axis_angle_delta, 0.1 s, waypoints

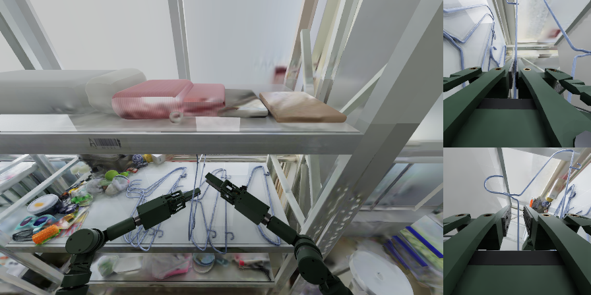R 499 39 224, 57 80 19, 31 0 -95, 23. L 528 104 118, 57 -82 -3, 0 -4 100, 4. Base. Camera 107 0 622, 83 0 -55, 0 -100 0

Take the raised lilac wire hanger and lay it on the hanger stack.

right position: 0.0 0.4 -0.2; rotation: -0.96 0.15 -0.23 0.3; gripper: 2.4
left position: -0.2 -0.4 0.0; rotation: -0.98 0.18 0.12 1.9; gripper: 0.0
base: 0.0 0.0 0.0
